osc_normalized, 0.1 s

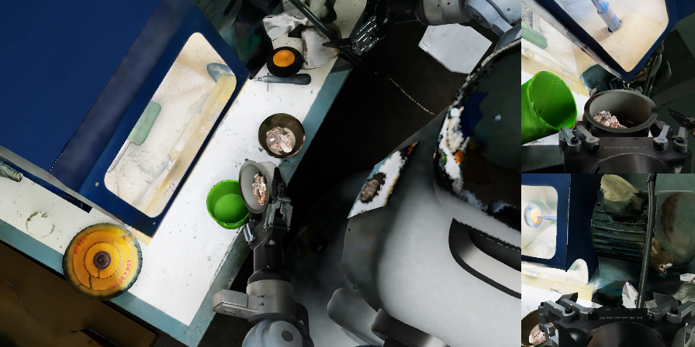R 304 -314 202, 78 26 -57, 29 -96 -3, 103. L 261 -16 148, 50 -83 -26, -26 -43 86, 80. Camera 150 200 1197, 12 -21 -97, -87 -49 0

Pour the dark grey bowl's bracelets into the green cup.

[0.000, 0.000, 0.000, 0.000, 0.000, 0.000, -1.00, 0.006, 0.006, -0.004, -0.054, 0.087, 0.022, 0.25]
